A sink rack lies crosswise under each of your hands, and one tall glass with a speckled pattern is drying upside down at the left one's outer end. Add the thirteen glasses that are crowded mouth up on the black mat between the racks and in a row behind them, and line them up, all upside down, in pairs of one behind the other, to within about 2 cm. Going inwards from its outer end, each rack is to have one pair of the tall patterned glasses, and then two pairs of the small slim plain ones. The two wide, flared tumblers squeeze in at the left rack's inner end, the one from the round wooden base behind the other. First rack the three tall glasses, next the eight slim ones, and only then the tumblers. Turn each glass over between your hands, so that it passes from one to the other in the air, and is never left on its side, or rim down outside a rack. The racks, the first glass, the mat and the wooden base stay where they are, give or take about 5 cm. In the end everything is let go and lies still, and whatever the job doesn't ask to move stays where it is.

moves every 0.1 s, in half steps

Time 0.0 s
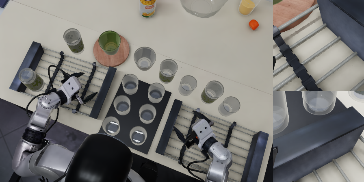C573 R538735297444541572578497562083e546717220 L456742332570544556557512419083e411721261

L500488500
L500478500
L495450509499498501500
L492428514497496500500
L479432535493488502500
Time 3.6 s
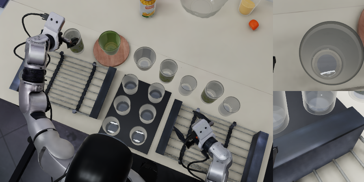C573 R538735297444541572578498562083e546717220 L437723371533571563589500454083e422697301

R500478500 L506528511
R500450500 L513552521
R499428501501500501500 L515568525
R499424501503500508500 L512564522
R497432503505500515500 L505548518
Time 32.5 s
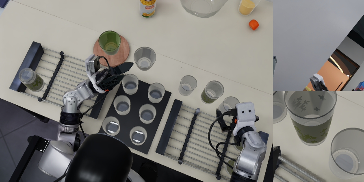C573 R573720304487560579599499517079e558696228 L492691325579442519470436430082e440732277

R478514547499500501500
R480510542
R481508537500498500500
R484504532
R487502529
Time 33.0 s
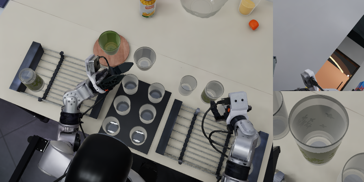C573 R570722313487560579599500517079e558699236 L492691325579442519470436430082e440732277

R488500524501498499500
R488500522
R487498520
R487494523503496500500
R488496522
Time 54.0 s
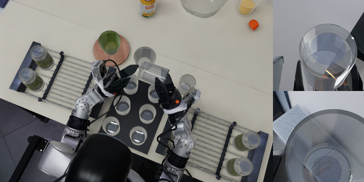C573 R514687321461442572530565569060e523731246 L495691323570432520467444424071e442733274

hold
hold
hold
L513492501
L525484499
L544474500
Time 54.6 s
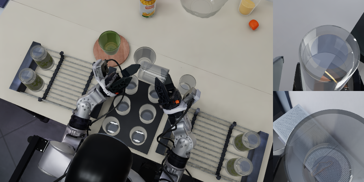C573 R514686320460442571530565570060e523731246 L498689323570431520466444425071e443733275

L554470498
L547476500
L535484500
L521494501
L513498501
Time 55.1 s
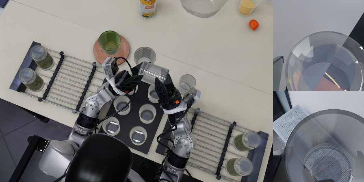C573 R514687320461442571530565569060e523731246 L505685323570431520466444424071e449732277

L507502501500498500460
L506500503500498500460
L504500501501500501460
L503498500501500501460
R504504498497500500524 L500498500501500501460
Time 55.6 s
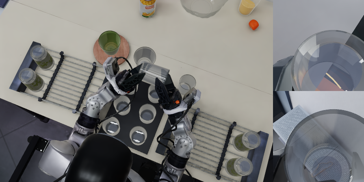C573 R514686320461442571530565570061e523731246 L505685323570431521467443424053e449732277

R507506496497500500524 L496500502500498503460
R519514482496500493520 L483504509495492509490
R529524475494500486500 L468504517492486514490
R533526473491500478500 L454510523487478520490
R533524476488498475500 L447512527487474523490
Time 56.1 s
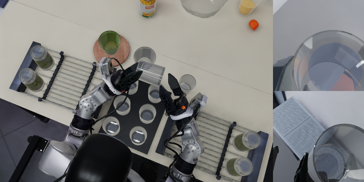C573 R519690316456448573536565567082e528730242 L502689327576443532483435426053e444732275

R526522486488500472495 L446518529485472525490
R521518495488500472495 L443522532485472525490
R519518506488500472500 L439528533484472526490
R522518512486502471500 L433534536484472526490
R525522515485502469500 L432536538485472527490
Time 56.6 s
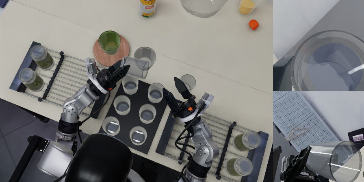C573 R522693316445465576548560563077e537726240 L490698334577466554514426434053e436733272

R525524515485504469500 L431538539484472526490
R522518512489504479500 L451520526491480516490
R522520512489504482500 L450520524491480516490
R526522513489504476500 L444526527489478520490
R532530516486504471500 L429538535485472527490
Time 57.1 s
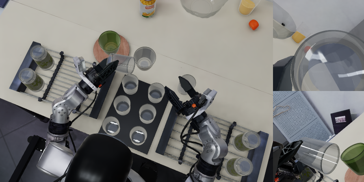C573 R525696318440481578559555559077e543721242 L479706341571487569538425446053e430731271

R535534519486504471500 L426536535484470529490
R537536519486504471500 L423534532484470529490
R539538517486504468500 L422532531485470527490
R540538516486504468500 L419532528485470527490
R540538516486506468500 L419530528485470527490
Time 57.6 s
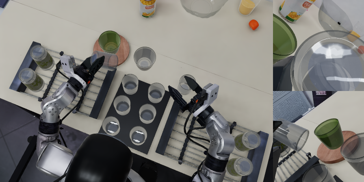C573 R530704321437502578570546555077e549715243 L465715347555511583565432466053e424729271

R542538517488506469500 L416530526484468529490
R542538517488506469500 L414528521484468529490
R543538516489506468500 L413526517484468529490
R543538513489506468500 L413524517484468529490
R544538511489506468500 L416520514484468529490
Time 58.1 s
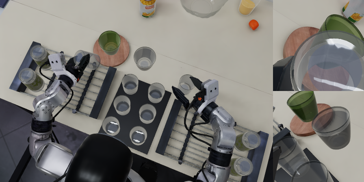C573 R534712323439521576578535552077e552710245 L451722351534531589582445487053e420726272

R544536511489506468500 L418516511484468532490
R544536511489506468500 L422510507485468530490
R546536513490508466500 L427506505485468530490
R546536513492508468500 L434504504485468530490
R544532511492506471500 L442502501485470527490
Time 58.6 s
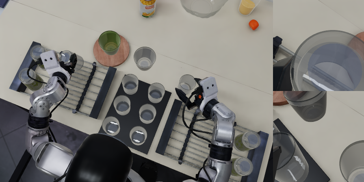C573 R539722325446542573584520550077e553707247 L436727353502548588594468515053e418723276

R538518509494506478500 L459502500489480520490
R537514507495508479500 L466500498491482519490
R537512507496508480500 L467498500491482519490
R536510509496508480500 L469496498492482517490
R534502507498508485500 L472496498495484514490
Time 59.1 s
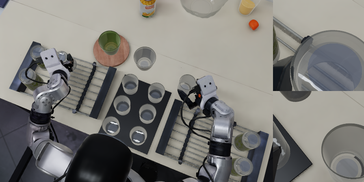C573 R542728326452553570586512550077e553705249 L431728352485554583594483528053e419722280

R533502506498506482500 L473496500493482516490
R534502507496506477500 L472494501492480520490
R533502509495508476500 L470494500491478522490
R531500507496508480500 L472496498491480519490
R531500505497508483500 L474496498492482517490
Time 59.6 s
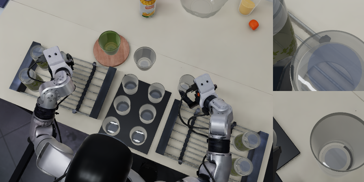C573 R543731326459561567586504550077e553704251 L429728352470557577592496539053e421721283

R526492505500506489500 L479494499495488511490
R524488503503508491500 L482494499499492507490
R524486503504508496500 L483492501502494504490
R523484505504508496500 L485490502
R524486503503508497500 L483490501503496503490
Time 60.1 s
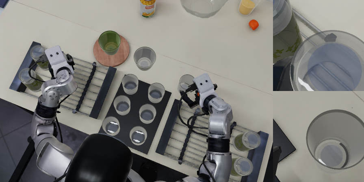C573 R545731326461563567587501549077e553703251 L428729352467557575591500541053e422721284

R520490505503506497500 L483490501503494503490
R513492504 L485492502
R506494503 L490494502
R501496501 L494496500
L497496500
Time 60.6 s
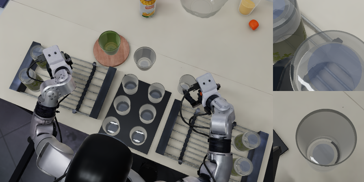C573 R547730327463563569588500547077e553703251 L426728352464556575590500543053e421721284

hold
hold
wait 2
R493512507 L499510501
R488526516 L497520503499502499490
R481548529 L490536505
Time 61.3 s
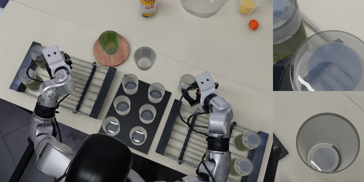C573 R545732329463562569588499548077e552704252 L426729352465556575591500542053e421721284

R479564535 L485548505496500499490
R481560529 L485548505
R489552520 L485542505
R496534510 L489534503
R497522503 L493530502
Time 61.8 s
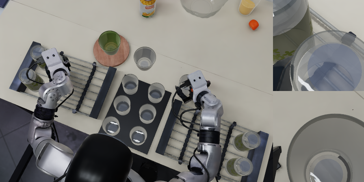C573 R542741334463562569588499547077e548708257 L423736353465557574591500542053e420722281

R497512500 L497522500
R494508500 L499516499
R496510499499500501460 L499510499
R494510497499500501460 L500508497
R493502499499498501460 L500504497497498500514
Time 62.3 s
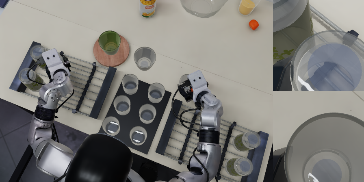C573 R543742334464562570588498547060e548708257 L423738354465557574591500542054e420722280

R494498497496500502460 L500498497499498499512
R496474496497500503460 L503478497499500499511
R497448497499500501460 L501464496
R494424500505498510490 L508450497500508494500
R490408505512498517490 L510448495502512489500
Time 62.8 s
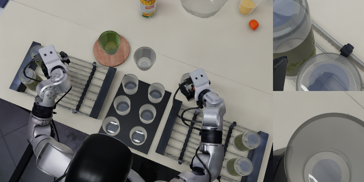C573 R543735333463563569588501547060e549706257 L422730354466556576591498542065e419721282

R489422503514498526490 L521462495509520478500
R489434500515498528490 L528474496513528471500
R486452503517498532490 L538492497514532467500
R489468500517500532490 L545498498514532467500
R484476499517498532490 L554502498517530467508
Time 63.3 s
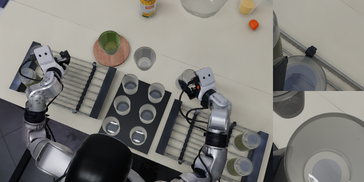C573 R541726333452548573587515547060e550706255 L429725354493552585595476522066e416721279

R484476499517498532490 L558504497517530467508
R483474498518498531490 L563500494517530467505
R481472496519500532490 L565496492516528468500
R477468495519498532490 L572496488516528468500
R472460495519498532490 L573494486516528468500
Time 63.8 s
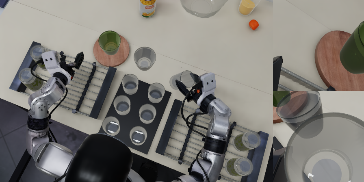C573 R537724332444529577582529549060e548711252 L444723353524537590587451496072e419725274

R471456492518498531490 L576494483517530470500
R470456491518498531490 L579492480517532470500
R469454490517498532490 L576490478516532468500
R469452490518496533490 L576488475516532468500
R470448488518496533490 L575484472516530468500
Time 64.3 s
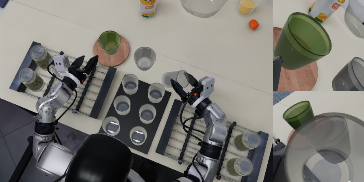C573 R532717330440508579574542552060e545716249 L460719349551515585570435470072e423729270

R470448485518498531490 L575482469515530470500
R468448484518498531490 L574476465515532470500
R467446483518498531490 L574470459516532468500
R468444484518496533490 L574464456514532467500
R468442481517496532490 L572462455514532467500
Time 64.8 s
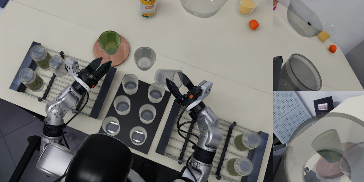C573 R526709328441489580566551556060e542721247 L473712343567493574548427451072e427731268

R468442481517496532490 L572458452517534467500
R467442480517496532490 L570458451517534467500
R475458485512496522490 L548474466509522478500
R477460484513496521490 L544476465508522477500
R473458483514498524490 L548468460510526474500
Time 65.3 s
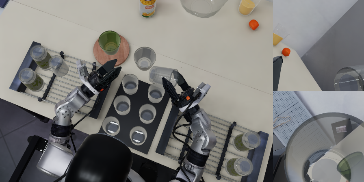C573 R522701325444472578556557560060e537725247 L484703335576471559523427435072e432732269

R465448479515496531490 L552460456514532467500
R468442478517496532490 L549464456514534467500
R470446480518496531490 L543470460513534468500
R471452481518496531490 L538472462513534468500
R475460482517496529490 L531478466514534467500
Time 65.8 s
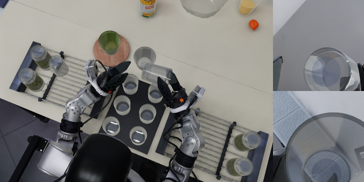C573 R517691322454451574542562567060e528729247 L492693327576445533487437423072e438733272

R477466484515496531490 L526484469514534467500
R480476487512494525490 L519492477510526474500
R481480488512494519490 L516496482506522481500
R484486491509494511490 L512500487502514489500
R484492491506494505490 L510502490500510494500
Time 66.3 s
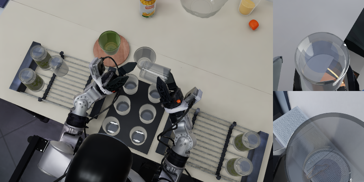C573 R516687321462441571534563570060e522731247 L494691325571432518468446422072e441732276

R486496492503494503490 L508504491
R486496492503494503490 L508504491
R484494493503494503490 L508504491
R484494493503494503490 L510502490
R487494493503496503490 L508502494
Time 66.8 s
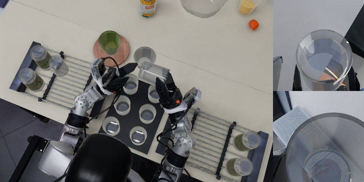C573 R515687321461440570532563571060e522731247 L495691324571431517467447422072e441732276

R493496496 L505502494
R497498497
hold
hold
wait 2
L513494501
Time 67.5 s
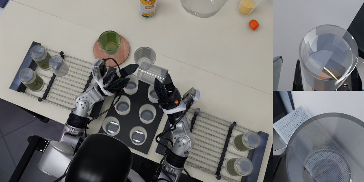C573 R514687320461440570531562572060e521731246 L495691323571431517466446423072e442732276

L525488499
L540478499
L549472497
L544476497
L532484497
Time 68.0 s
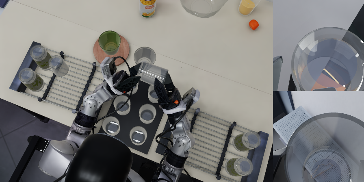C573 R514687320461440570531562572060e521731246 L504687323570431517465446423072e447732277

L517492499
L508496500
L504496501500498500460
L503496500500500500460
L503496500501500499460
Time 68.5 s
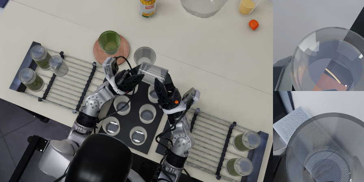C573 R514687320461440570531562572060e522731246 L505686323571432517466446423054e448732278

L503496500501500499460
R504502496501500499523 L499498501500500500460
R507506493501498499523 L494500503500498500460
R518514484498498493520 L483504509495492509490
R530526476495498487500 L472508512492484514490
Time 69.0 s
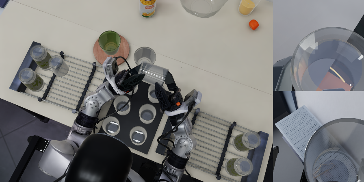C573 R516687318459439568532560573082e523731245 L505688324573435521471443423054e447732277

R532532475494496480500 L461510515488478522490
R530526473498494476500 L454514520485474525490
R524528486495494473495 L455518516485474527490
R518526495493496472495 L455524516485474525490
R510526501493498472500 L452530516485472525490
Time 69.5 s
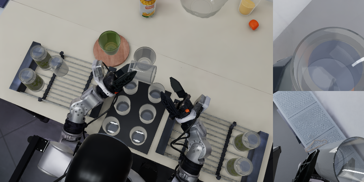C573 R519691313445449566539554574078e533729241 L496695328579456543501431428054e439733272

R506522503495498470500 L451534517485472527490
R503526503495496470500 L443538518485472527490
R501528501493496469500 L438542516485472527490
R503534497492498471500 L431544518485472527490
R503534494495498470500 L430544517485474527490
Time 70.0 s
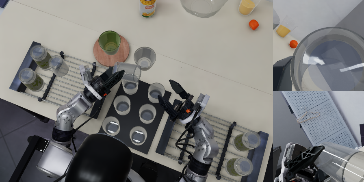C573 R518695313433462564546547576078e538726241 L486705332576479562529426439054e433733266

R504524496496500480500 L449526510492482517490
R504526493496500480500 L448526509491482516490
R504530490495500476500 L441530511489478520490
R504526493496502480500 L451524509492482517490
R504526490498502479500 L446520507491482519490
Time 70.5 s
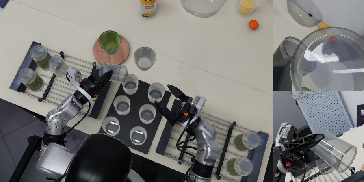C573 R516701310425475561550540577078e541724238 L474714335566499575551428453054e427732261

R501530484498500476500 L437526506488478522490
R499538477496498469500 L420534507484472529490
R496540475497498468500 L418530506484470529490
R495542470497500468500 L415524503485470530490
R493542469497500468500 L414522499485470530490
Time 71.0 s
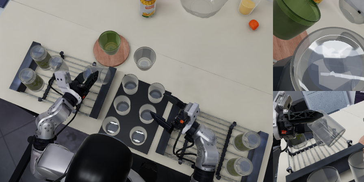C573 R513709304419491558553531579078e543722232 L459722336548521585573437474054e421729258

R493542466497500468500 L412520497485472530490
R493544463497498468500 L411516496485472530490
R493546461497498468500 L409514495485470530490
R492546459500498467500 L406512492485470530490
R490546458500500467500 L409508492485470530490
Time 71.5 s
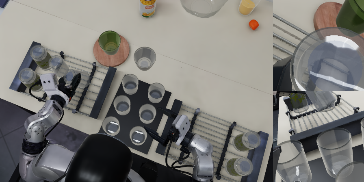C573 R509717295416508554554522581078e543721224 L443726335526539589588452496054e415725256

R490544458500500467500 L412506489484470532490
R499530475499502475500 L440500494491478522490
R501528479501502476500 L445498492491478522490
R501528479498502476500 L445498492491478522490
R502528480498502479500 L449496493491480522490
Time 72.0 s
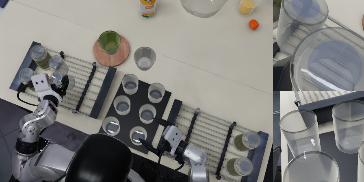C573 R505724287417523551554512583078e542719217 L429728333501551586594471516054e411721256

R504524484499502477500 L454498493489480520490
R505524486498502479500 L457496493491480519490
R507524484496502477500 L463496493491482519490
R508520491498502482500 L470496494493486513490
R510520493498504482500 L473494497493484516490
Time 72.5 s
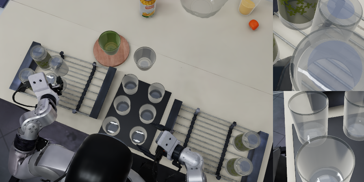C573 R503727283419533548552505585078e543717214 L423728332485556582595485528054e409719259

R510520493496504480500 L473494497492482517490
R510520490496502477500 L470494497491480522490
R511518494497504483500 L474498495492484514490e482476513
R511516497497504486500 L477498495493486513490e482474511
R513514498497504486500e515478495 L479498496493486513490
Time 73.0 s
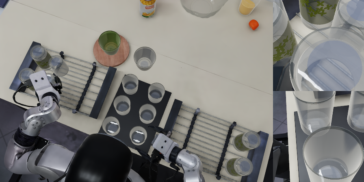C573 R502729281421541546551501586078e544715213 L421728331471558576593497537054e407716263

R514514500497504486500e515478498 L482498499497488509490
R514508502498506493500 L483496501499492504490
R510504507500506497500 L484496499500494503490
R511504505500506497500 L486494500
R513506504498506496500 L485494502
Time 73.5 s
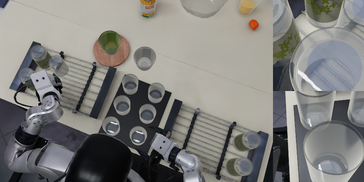C573 R502730280423544546551499586078e546713213 L420728331468558575592499540054e407716264

R513504504498506496500 L487494502
R510504504 L487494502
R504502501 L492494500
L494496500
hold
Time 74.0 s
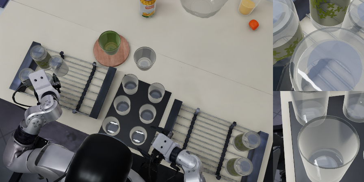C573 R504730281425545548553499585078e546713213 L419728331466558575591500541054e406715264

hold
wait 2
R490512505 L497510500
R482524511 L496520502
R468542519 L492536503
R461554524 L487546505
